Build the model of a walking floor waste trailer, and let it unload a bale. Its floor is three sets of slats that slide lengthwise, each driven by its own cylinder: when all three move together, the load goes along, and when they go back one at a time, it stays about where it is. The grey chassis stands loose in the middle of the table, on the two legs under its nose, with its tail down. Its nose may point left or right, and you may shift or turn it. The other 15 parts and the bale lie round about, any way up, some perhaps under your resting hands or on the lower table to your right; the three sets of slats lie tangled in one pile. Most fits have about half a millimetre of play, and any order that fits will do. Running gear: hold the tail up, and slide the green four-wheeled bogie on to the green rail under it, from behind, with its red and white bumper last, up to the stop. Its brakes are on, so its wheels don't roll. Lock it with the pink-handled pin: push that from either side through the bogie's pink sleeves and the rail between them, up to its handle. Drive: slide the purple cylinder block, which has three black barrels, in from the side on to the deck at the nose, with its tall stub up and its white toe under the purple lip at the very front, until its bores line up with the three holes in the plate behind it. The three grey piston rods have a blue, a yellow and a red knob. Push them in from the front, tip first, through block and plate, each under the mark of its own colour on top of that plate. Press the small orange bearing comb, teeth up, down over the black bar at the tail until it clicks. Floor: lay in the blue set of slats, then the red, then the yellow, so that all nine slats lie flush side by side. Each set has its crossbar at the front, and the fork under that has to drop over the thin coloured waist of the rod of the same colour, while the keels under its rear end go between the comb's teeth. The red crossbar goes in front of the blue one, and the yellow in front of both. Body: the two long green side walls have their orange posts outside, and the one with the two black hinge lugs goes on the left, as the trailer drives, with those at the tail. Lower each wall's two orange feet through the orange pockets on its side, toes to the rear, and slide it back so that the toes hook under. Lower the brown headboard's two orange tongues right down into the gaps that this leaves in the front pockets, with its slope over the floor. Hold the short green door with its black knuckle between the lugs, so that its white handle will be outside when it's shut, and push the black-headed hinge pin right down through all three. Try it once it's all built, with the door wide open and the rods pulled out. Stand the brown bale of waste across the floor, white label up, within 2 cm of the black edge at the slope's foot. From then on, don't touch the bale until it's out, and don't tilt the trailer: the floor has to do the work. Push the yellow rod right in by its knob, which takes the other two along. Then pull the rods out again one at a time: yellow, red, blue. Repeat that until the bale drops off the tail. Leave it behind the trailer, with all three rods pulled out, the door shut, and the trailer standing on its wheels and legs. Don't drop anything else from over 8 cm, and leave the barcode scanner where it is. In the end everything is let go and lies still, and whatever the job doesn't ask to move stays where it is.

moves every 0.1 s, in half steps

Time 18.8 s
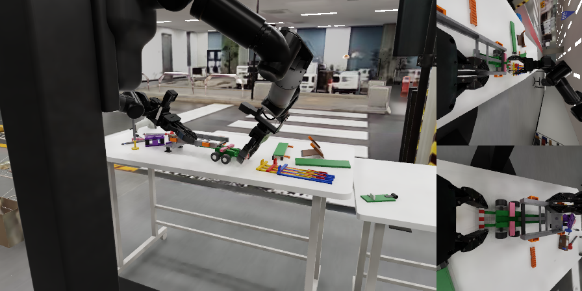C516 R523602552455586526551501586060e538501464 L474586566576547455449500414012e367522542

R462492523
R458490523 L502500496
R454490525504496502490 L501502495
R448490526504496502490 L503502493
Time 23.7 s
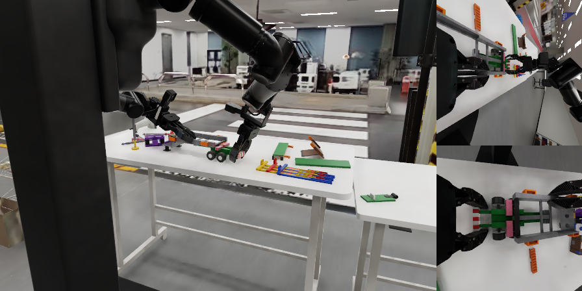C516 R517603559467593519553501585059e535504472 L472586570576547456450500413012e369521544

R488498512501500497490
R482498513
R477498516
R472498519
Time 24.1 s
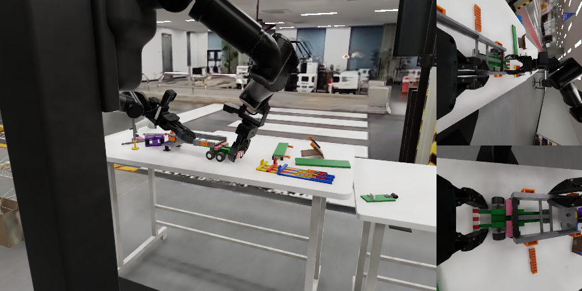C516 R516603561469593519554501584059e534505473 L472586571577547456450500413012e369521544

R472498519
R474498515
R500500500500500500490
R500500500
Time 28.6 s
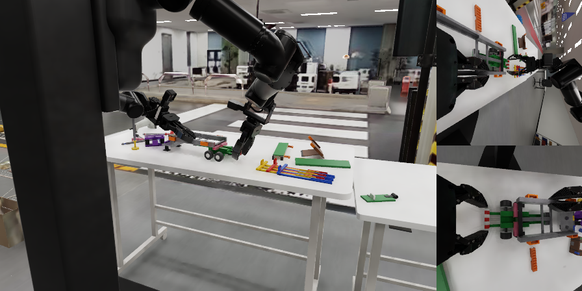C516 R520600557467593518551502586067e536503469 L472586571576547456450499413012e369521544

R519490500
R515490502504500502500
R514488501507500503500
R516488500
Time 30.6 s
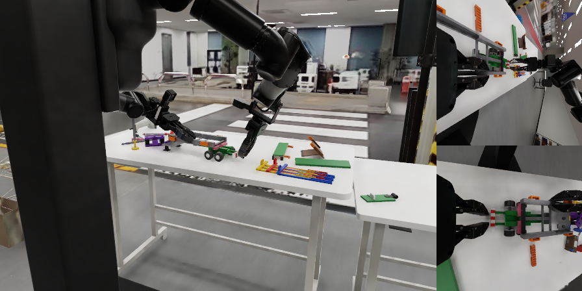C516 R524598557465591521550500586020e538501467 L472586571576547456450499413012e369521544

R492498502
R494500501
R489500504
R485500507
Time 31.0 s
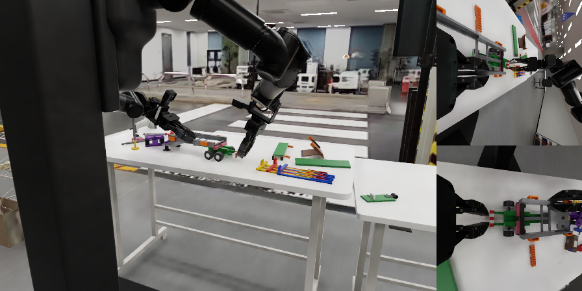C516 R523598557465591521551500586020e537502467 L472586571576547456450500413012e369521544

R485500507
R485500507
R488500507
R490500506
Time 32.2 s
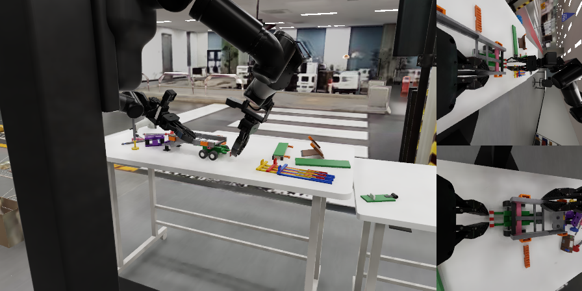C516 R517598561465591521551500586020e535504470 L472586571577547456450500413012e369521544

R487500505
R484500505
R484500505
R484502505
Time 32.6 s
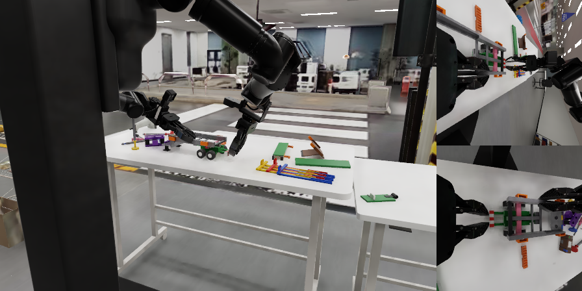C516 R514598563465591521551500586020e535504471 L472586571576547456450500413012e369521544

R485502507
R485502507
R486502504
R486502504
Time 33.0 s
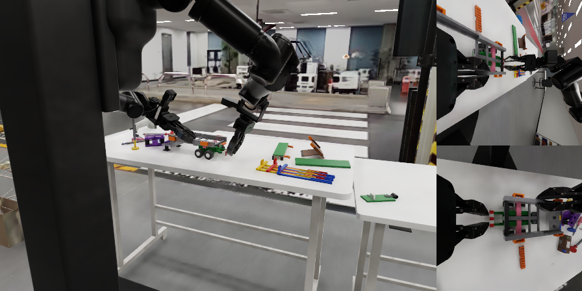C516 R512598564465591521551500586020e534505473 L472586571576547456450500413012e369521544

R484502505
R484500505
R490500503
R494502501
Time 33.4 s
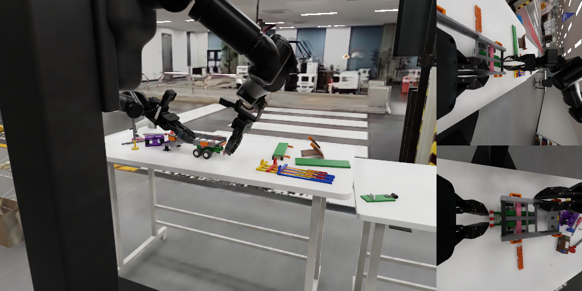C516 R510598565465591521551500586020e533505473 L472586571576547456450500413012e369521544

R494502501
R491502501
R493502500
R491502501
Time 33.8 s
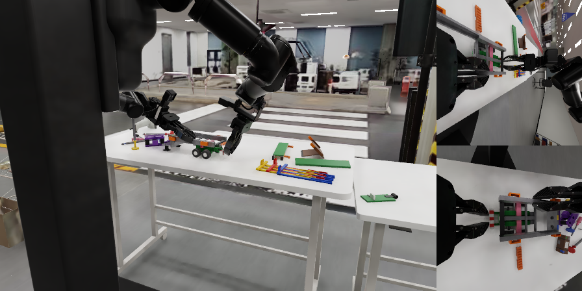C516 R509598565465591521551500586020e533506474 L472586571576547456450500413012e369521544

R493502500
R495502499
R495500499
R495500499
R495500499
R496500500
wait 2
R501500497 L500500500500500500521
R506498494 L500500500500500500521
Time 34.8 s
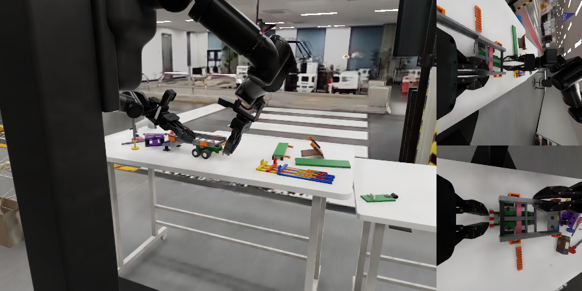C516 R509598565465591521551500586020e533506474 L472585571577547456450500413019e369521544

R507498496 L500502500500500500519
R505500497 L496506498499500503508
R506500499 L496506498
R506500499 L497504499
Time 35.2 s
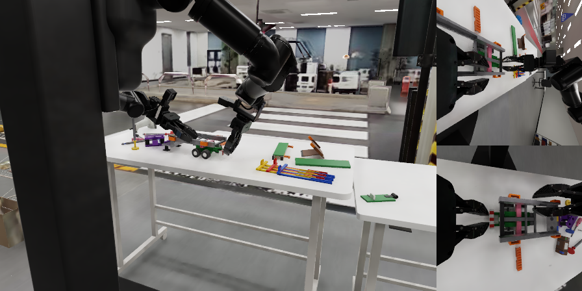C516 R509598565464591521550500587020e533505474 L473585571577546456450500413032e369521544

R506500499 L497506499
R506500499 L497504499
R506500499
R506502499
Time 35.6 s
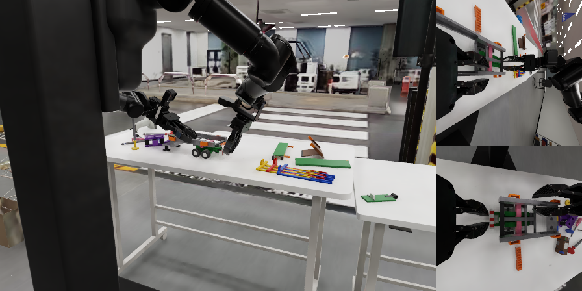C516 R509598565464591521550500587020e533505474 L472586571577547456450499413032e369521544

R505502497
hold
hold
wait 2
R511482496 L482480509
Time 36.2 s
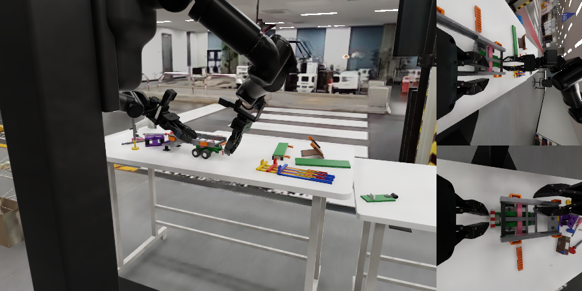C516 R510597564464591520550500586020e534505473 L472585571576547456450499413032e368520544

R522462489 L463460520
R526458489 L455460541500494500500
R521462492 L455472550501492502500
R516468492 L457482549500492504500
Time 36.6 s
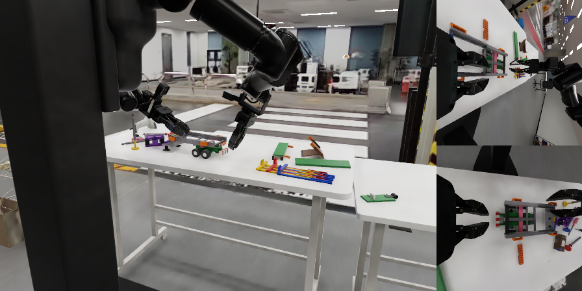C516 R514590562465591520550500586020e537502469 L462580579577549458453498412032e360518546

R516472492 L461490556501486509500
R513476495 L465494563502482511500
R511478496 L463494567500480512500
R508486498 L479494543500486507500
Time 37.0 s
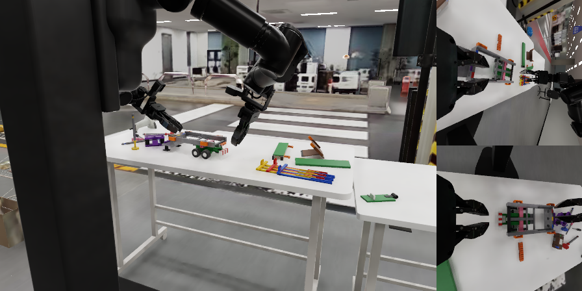C516 R517586561465591520550500586020e539499467 L454579590577555467464494407032e355516547

R503492501 L476496542502486508500
L467500550502482511500
L454502563501478513500
L474498539501488506500
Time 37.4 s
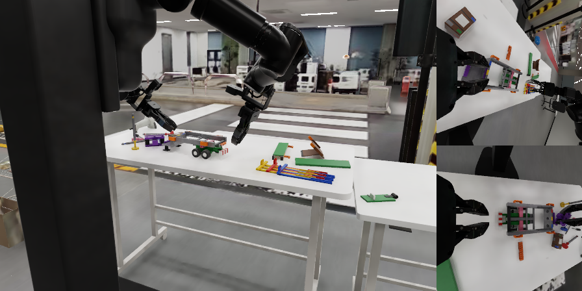C516 R517585561465591520550500586020e539499467 L447580599575561476475493403032e351513548

L473496537501488506500
L461502547502482511500
L447502560504478514500
L470498536502488508500
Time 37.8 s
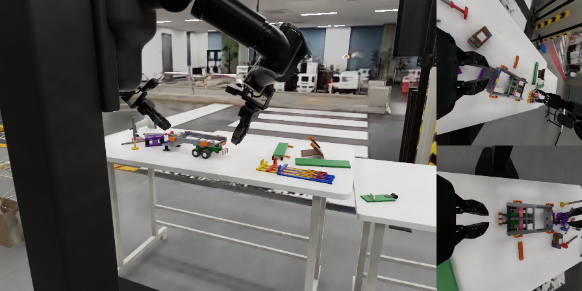C516 R517585561465591521550500586020e539499467 L439581608572567485487492401032e348511549

L468500533500488507500
L455504541502484511500
L441502554503480512500
L467498534502488508500
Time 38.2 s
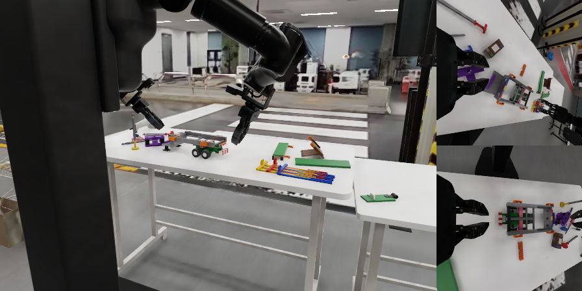C516 R517585561465591521550500586020e539499467 L430582615568573492497492400032e345509550

L466500529501488509505
L453502535502484511505
L437504547503480512500
L462500530502488508500
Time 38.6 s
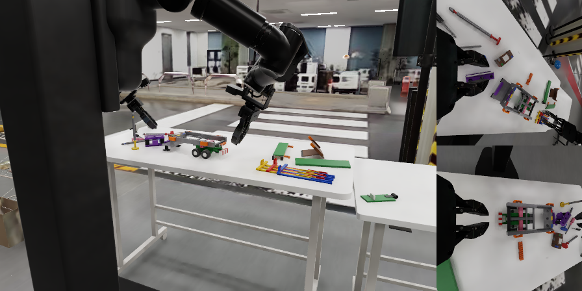C516 R517585561465591521550500586020e539499467 L421583622563578500508493401036e342508550

L461502524501488509500
L449504531502484511500
L433504540504480514500
L458504523502488508500
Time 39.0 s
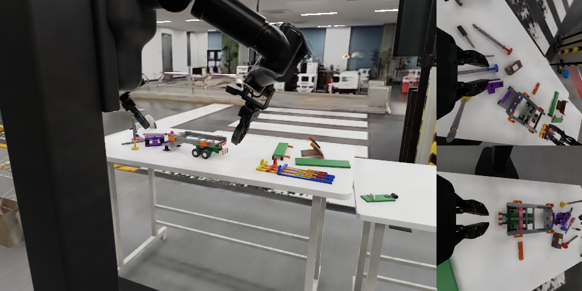C516 R517585561465591521550500586020e539499467 L411584627556582507519495402036e340506550

L459504517501488509500
L446508523500484512500
L436506529503482512500
L462504518501488506500
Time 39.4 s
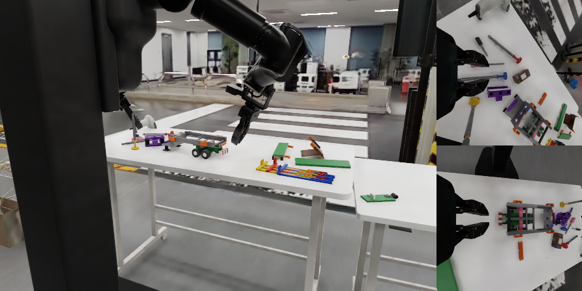C516 R517585561465591521550500586020e539499467 L401586631549586513529497404036e338505550

L467508511501490506500
L467510511500490507500
L464508510500490507500
L470506513501492506500
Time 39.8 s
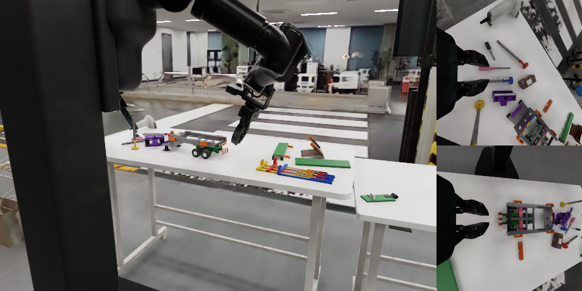C516 R517585561465591521550500586020e539499467 L394587633544588515535499406036e337505549

L478504511502494503500e501506495
L486508508e507510496
L494512506498496501500
L495514508
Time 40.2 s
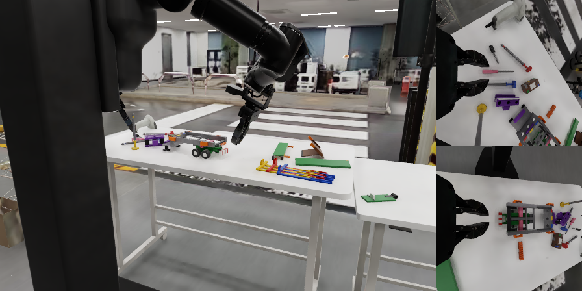C516 R517585561465591521550500586020e539499467 L391589634542589517538500407036e338506549

L498512508
L495512508
L497512507
L499506505
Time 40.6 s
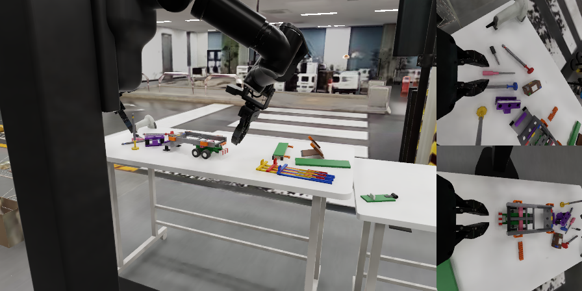C516 R517585561465591521550500586020e539499467 L390591636541589517538500407036e339506550

hold
hold
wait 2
L508520502502498499500
L514540503
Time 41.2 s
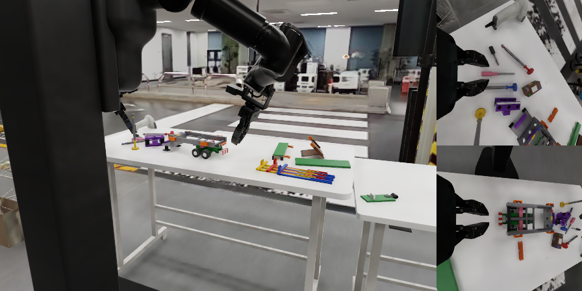C516 R517585561465591521550500586020e539499467 L392594636542589518538500408036e341507550

L514550501
L509546504
L506530506
L505518504
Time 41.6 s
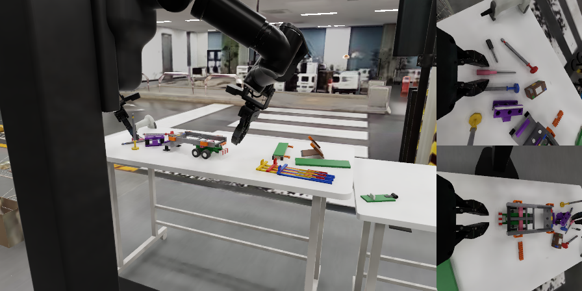C516 R517585561465591521550500586020e539499467 L394601636542589517538500408036e346509551

L500508504500498500463
L501502502500498500463
L499500503500500500472
L499500503500500500484
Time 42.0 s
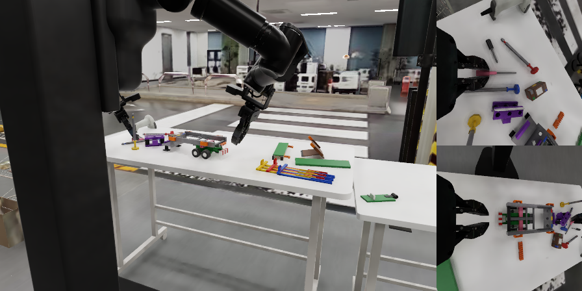C516 R517585561465591521550500586020e539499467 L394602637542589518539500408017e347509551

L500500500500500500484
L500500500500500500484
L500494500
L498488501
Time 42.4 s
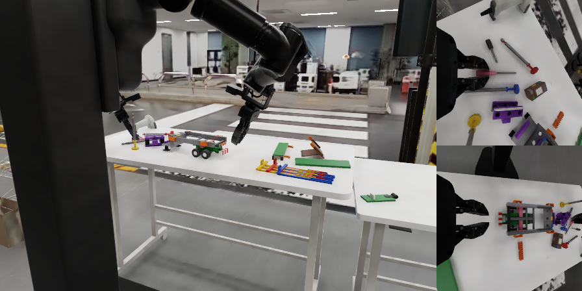C516 R517585561465591521550500586020e539499467 L394602637542589518539500408017e347509551

L500470500
L500456500
L503448501
L503450501
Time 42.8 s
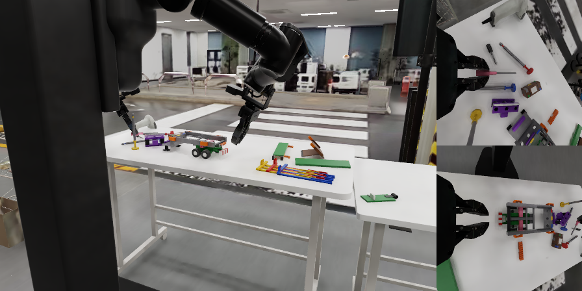C516 R517585561465591521550500586020e539499467 L394594637541589518539500408017e343507551

L503470501
L503488501
hold
hold
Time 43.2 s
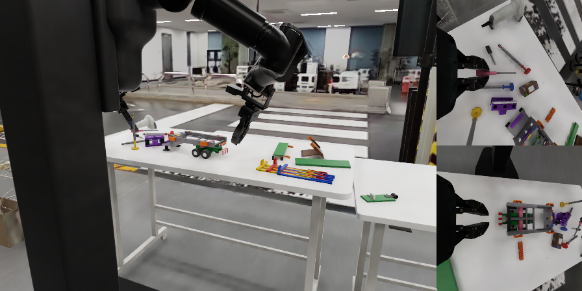C516 R517585561465591521550500586020e539499467 L394591637542589518539500408017e341506551

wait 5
L507476489
L514450477
L546442461499506491490
L572450445497510483490
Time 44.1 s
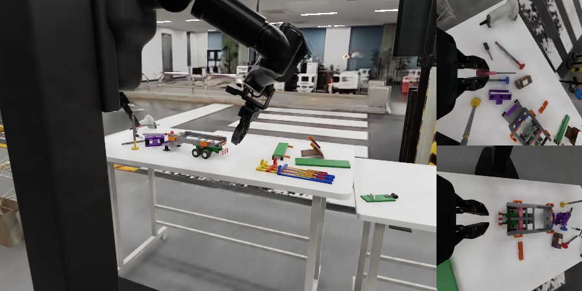C516 R517585561465591521550500586020e539499467 L400582631546588515537497407017e337506549

L582464430493512481490
L582468427492512479490
L580474424491510477490
L582478418491508477490
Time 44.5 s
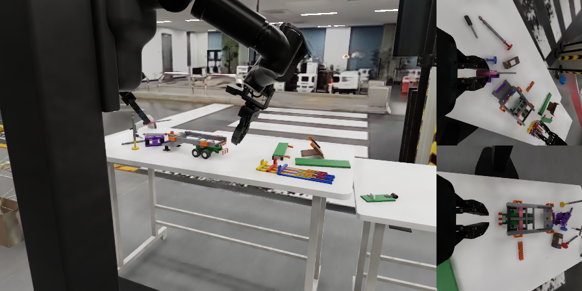C516 R517585561465591521550500586020e539499467 L416576616559580506529486405017e336509544

L578482416488506477490
L577482414488506477490
L571484413487504478490
L571482408486502476490
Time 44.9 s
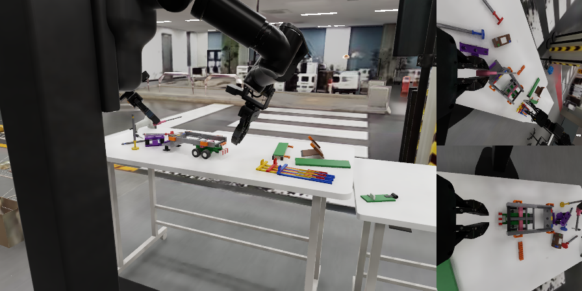C516 R517585561465591521550500586020e539499467 L432572598572570497522473406017e336515537

L567484409483500475490
L565486405481498476490
L560488406479494477490
L561488403478494476490
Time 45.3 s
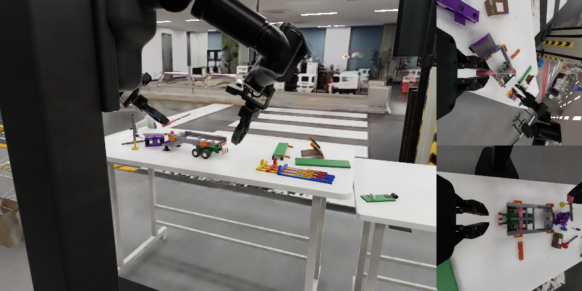C516 R517585561465591521550500586020e539499467 L445569579583555490518457412017e339522525

L555492402474490476490
L554494400471488475490
L549502399463482478490
L546508398459478478490
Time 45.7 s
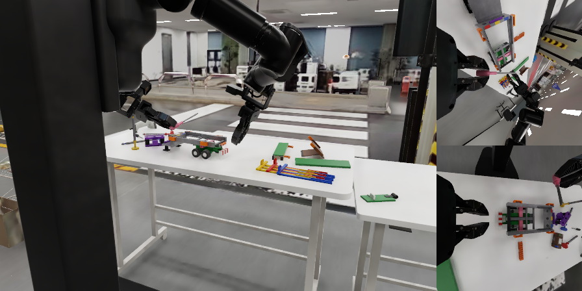C516 R517585561465591521550500586020e539499467 L456568558592537488517435426017e344528508

L536526404452472482490
L528540411445468486490
L513564429443466494490
L504580444444468501490e523496433
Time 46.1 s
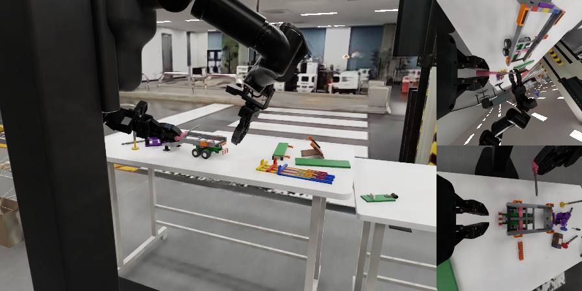C516 R517585561465591521550500586020e539499467 L462576542596526497523411459017e352531487

L501586467454474504490e510498471
L501588478463480508490
L517562497480488505490
L528538516492496502490
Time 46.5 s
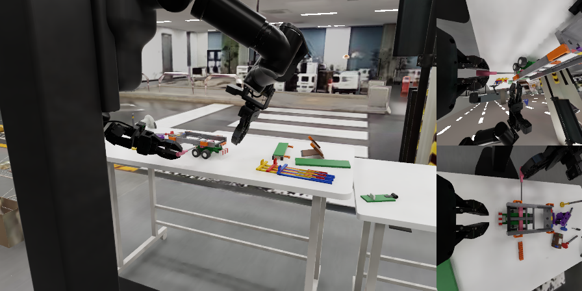C516 R517585561465591521550500586020e539499467 L463590538596530502529406482017e356531483

L520516518e498506536
L510506505e486502523
L498508497
hold
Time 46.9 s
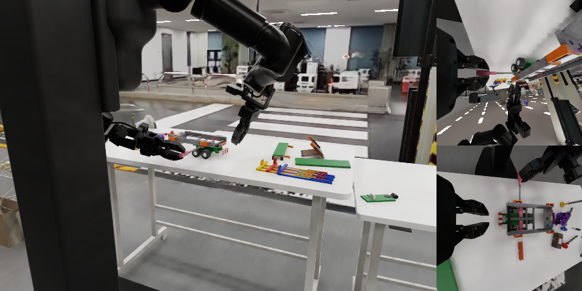C516 R517585561465591521550500586020e539499467 L465592540596530502529406482017e355532488

hold
hold
L503502505500498500490
L505502509500496500490
L506500510
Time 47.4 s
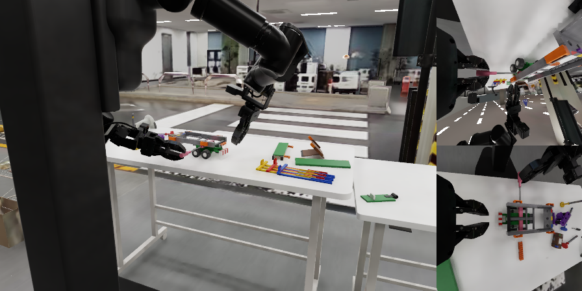C516 R517585561465591521550500586020e539499467 L466592541595530504530406483017e356532489

L504500511e479498527
L504500511e474498534
L503506505
L508500505
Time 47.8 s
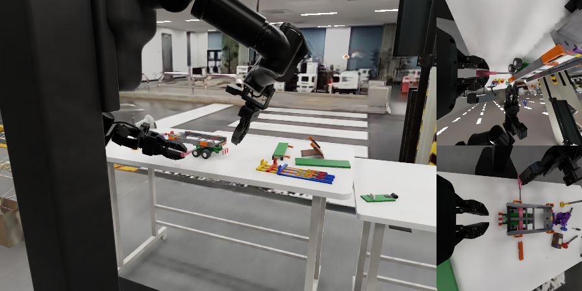C516 R517585561465591521550500586020e539499467 L467592543595530504530406483017e353532493

L505500509
L505500509e488498523
L506500510e486498527
L503502505
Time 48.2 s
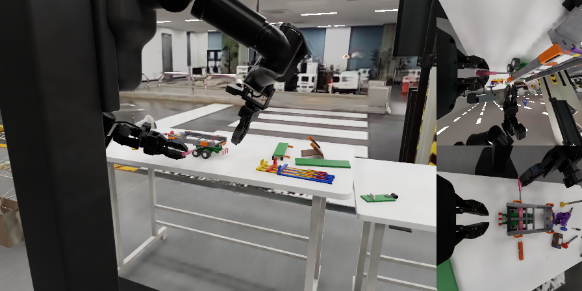C516 R517585561465591521550500586020e539499467 L468592545595530504530406483017e352532496

hold
hold
hold
L503500505
L506500510
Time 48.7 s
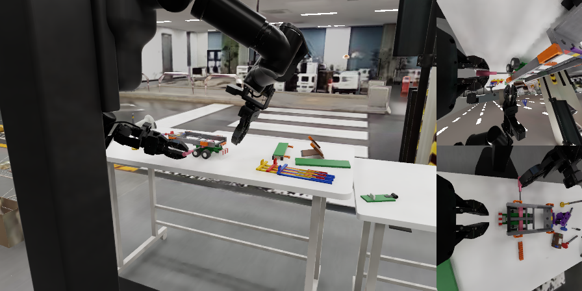C516 R517585561465591521550500586020e539499467 L468592546595530504530406483017e352532497

L505500509
L506500510
L507500512e494498525
L505500509e489498525
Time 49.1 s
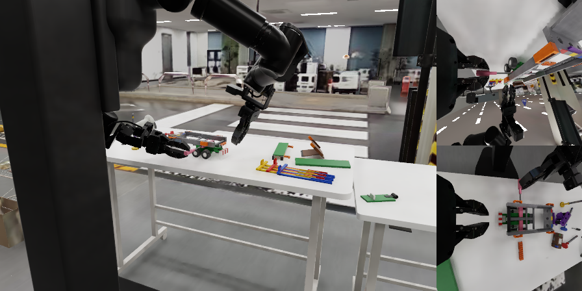C516 R517585561465591521550500586020e539499467 L469592548595530504530406483017e352532500

L504502507
L507500512
L506500510
L506500510
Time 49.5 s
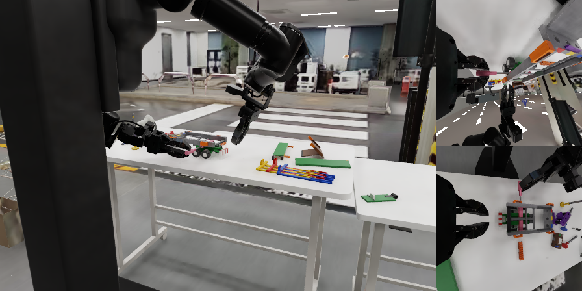C516 R517585561465591521550500586020e539499467 L470592549595530504530406483017e352532503

L506500510
L505500509e497498518
L505500509e495498519
L506502510
